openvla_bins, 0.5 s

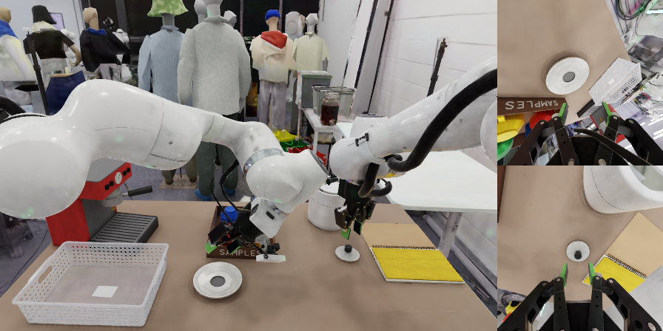R 297 192 912, -2 92 40, 87 -18 46, 45. L -76 213 800, -66 64 38, -63 -21 -75, 71. Camera 624, 1 -92 -40

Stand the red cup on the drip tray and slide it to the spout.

128 128 128 128 128 128 139 111 115 139 156 72 86 219
